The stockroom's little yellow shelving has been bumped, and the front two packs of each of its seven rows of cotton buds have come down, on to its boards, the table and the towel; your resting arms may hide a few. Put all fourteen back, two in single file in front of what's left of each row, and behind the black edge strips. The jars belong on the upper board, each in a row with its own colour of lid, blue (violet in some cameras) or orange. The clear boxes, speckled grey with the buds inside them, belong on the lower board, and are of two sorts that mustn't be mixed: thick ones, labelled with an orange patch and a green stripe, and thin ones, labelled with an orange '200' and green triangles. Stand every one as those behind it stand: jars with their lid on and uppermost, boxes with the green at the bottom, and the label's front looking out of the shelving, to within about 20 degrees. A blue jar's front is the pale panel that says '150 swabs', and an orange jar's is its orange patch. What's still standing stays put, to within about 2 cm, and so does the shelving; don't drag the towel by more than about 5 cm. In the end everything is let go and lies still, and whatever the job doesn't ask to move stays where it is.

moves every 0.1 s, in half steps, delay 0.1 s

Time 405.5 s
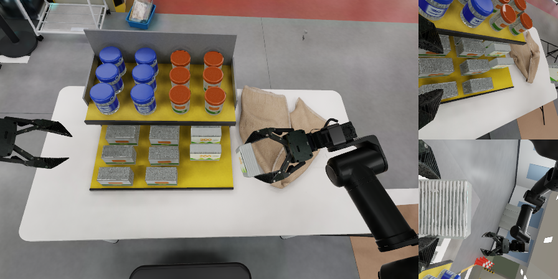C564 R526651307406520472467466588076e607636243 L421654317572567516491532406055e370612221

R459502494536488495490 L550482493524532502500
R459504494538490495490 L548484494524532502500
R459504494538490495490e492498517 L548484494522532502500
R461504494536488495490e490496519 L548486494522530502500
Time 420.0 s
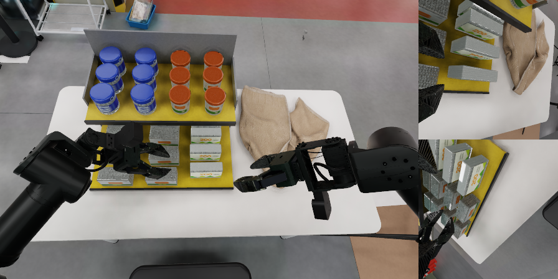C564 R524661303430570511441451435093e622613242 L478684319571569513518500402041e394643237

L455486492500486500500
L455486490500486500500
L443482487500480500500
L427478489500476500500
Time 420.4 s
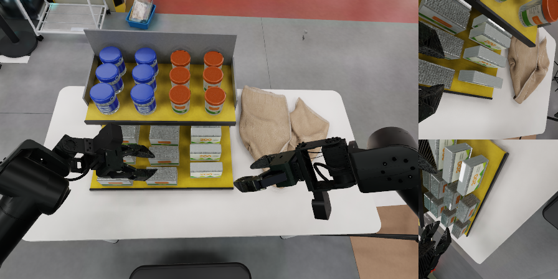C564 R524661303430570511441451435093e622613242 L465679317569569523532499405041e388641227

L455486490500486500500
L453488490500484500500
L443482487500480500500
L426480487500476502500
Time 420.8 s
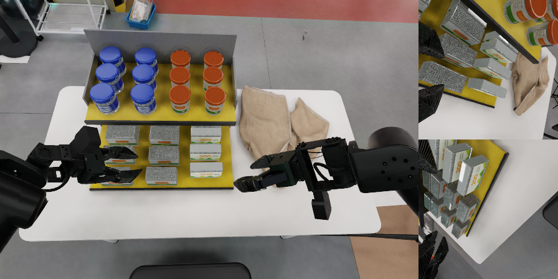C564 R524661303430570511441451435093e622613242 L456676315566569530542499409041e386640220

L455488490500484502500
L455488488500484500500
L442482485500480500500
L428480485500474500500
